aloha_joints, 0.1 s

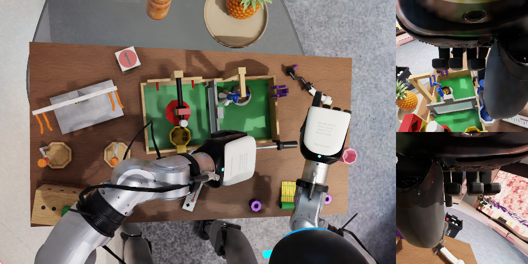R joints -41 -57 38 -16 -92 62 21, 355 -221 285, 59 -44 -68, -78 -8 -63, 34, tips -30 -71 206, -28 -122 215, -11 -72 124, 12 -75 124, 33 -86 130. L joints -83 67 -33 -10 29 -45 -31, 229 31 330, 0 -3 -100, 2 -100 3, 15, tips 3 86 197, 4 118 204, 10 76 122, 32 81 120, 54 87 122. Camera 314 189 1016, -4 -18 -98, 3 -98 18
[-1.454, 1.163, -0.578, -0.175, 0.508, -0.788, -0.547, 0.14, 0.003, 0.086, 0.197, 0.004, 0.118, 0.204, 0.010, 0.076, 0.122, 0.032, 0.081, 0.120, 0.054, 0.087, 0.122, -0.718, -0.987, 0.665, -0.285, -1.613, 1.091, 0.370, 0.33, -0.030, -0.071, 0.206, -0.028, -0.122, 0.215, -0.011, -0.072, 0.124, 0.012, -0.075, 0.124, 0.033, -0.086, 0.130]

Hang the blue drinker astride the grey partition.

[-1.592, 1.032, -0.646, -0.048, 0.504, -0.743, -0.633, 0.00, 0.003, 0.086, 0.197, 0.004, 0.118, 0.204, 0.010, 0.076, 0.122, 0.032, 0.081, 0.120, 0.054, 0.087, 0.122, -0.718, -0.987, 0.665, -0.285, -1.613, 1.091, 0.370, 0.31, -0.030, -0.070, 0.206, -0.028, -0.122, 0.215, -0.011, -0.072, 0.124, 0.012, -0.075, 0.124, 0.033, -0.086, 0.130]
